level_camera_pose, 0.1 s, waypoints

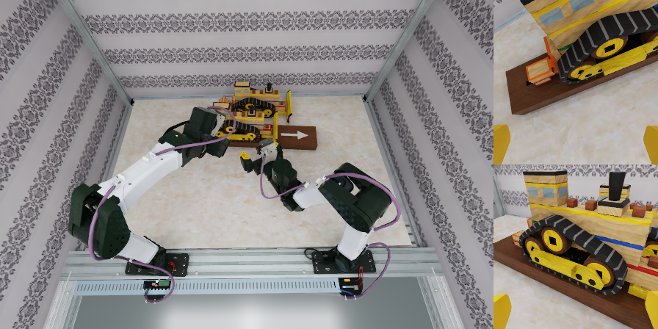R 26 716 471, -46 10 88, 89 0 46, 93. L -135 663 488, 7 72 69, 89 27 -37, 92. Camera 848, -1 87 49, 100 1 0
R507679368454510588589500546093 L466666372507572569589527463092

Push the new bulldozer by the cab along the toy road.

L470655377507553584597517481093
